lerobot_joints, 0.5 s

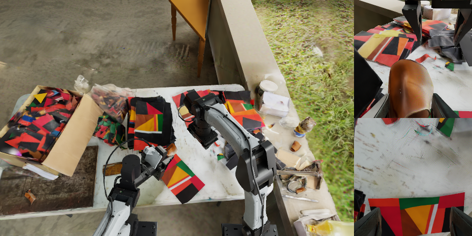R joints 31 114 106 -83 2 83, 324 -45 147, 0 -3 -100, -79 -61 2, 64. L joints -12 42 13 11 30 10, 253 91 164, 70 -66 -27, -69 -73 -1, 38. Camera -122 45 970, 56 1 -83, 2 -100 0
{"right_j1.pos": 30.6, "right_j2.pos": 113.7, "right_j3.pos": 105.9, "right_j4.pos": -83.2, "right_j5.pos": 1.9, "right_j6.pos": 82.7, "right_grip.pos": 65, "left_j1.pos": -12.0, "left_j2.pos": 42.1, "left_j3.pos": 13.1, "left_j4.pos": 11.1, "left_j5.pos": 30.1, "left_j6.pos": 9.7, "left_grip.pos": 38}

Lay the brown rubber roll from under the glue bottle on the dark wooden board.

{"right_j1.pos": 20.2, "right_j2.pos": 107.8, "right_j3.pos": 99.7, "right_j4.pos": -80.1, "right_j5.pos": 5.6, "right_j6.pos": 66.3, "right_grip.pos": 71, "left_j1.pos": 3.6, "left_j2.pos": 34.4, "left_j3.pos": 23.6, "left_j4.pos": -24.4, "left_j5.pos": 26.2, "left_j6.pos": 14.6, "left_grip.pos": 33}
